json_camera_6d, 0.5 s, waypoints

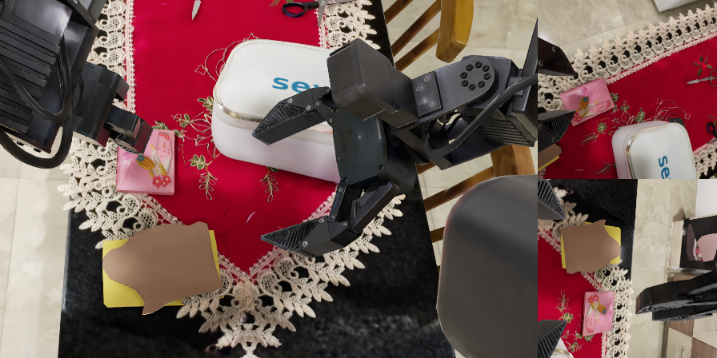R -16 14 709, -80 31 52, -8 -90 42, 103. L -153 -47 704, 4 14 99, 93 35 -8, 41. Camera 697, 18 -52 -84
{"right": {"position": [-0.016, 0.014, 0.709], "rotation": [-0.596, -0.297, -0.746, -0.078, -0.903, 0.422], "gripper": 0.103}, "left": {"position": [-0.153, -0.047, 0.704], "rotation": [0.353, -0.928, 0.119, 0.935, 0.345, -0.083], "gripper": 0.041}}

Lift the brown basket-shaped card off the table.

{"right": {"position": [-0.089, 0.066, 0.722], "rotation": [-0.625, -0.083, -0.776, -0.414, -0.807, 0.420], "gripper": 0.103}, "left": {"position": [-0.177, -0.046, 0.643], "rotation": [0.591, -0.803, -0.075, 0.764, 0.587, -0.266], "gripper": 0.040}}
